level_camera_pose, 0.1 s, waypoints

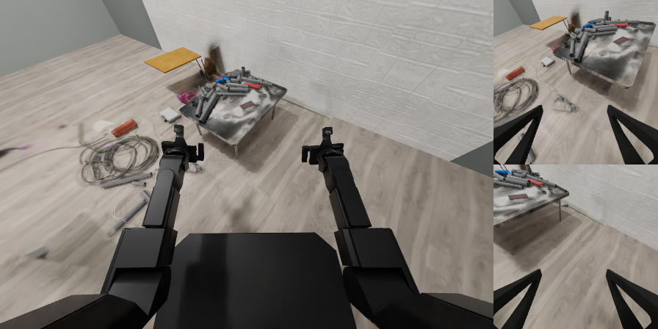R 292 518 392, 9 55 83, 99 -14 -2, 99. L -240 507 396, -8 52 85, 99 13 2, 99. Base. Camera 640, 0 86 52, 100 0 0
R573629348509555583599486498099 L440627349492552585599513502099 B500500500

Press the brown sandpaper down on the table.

B514487512
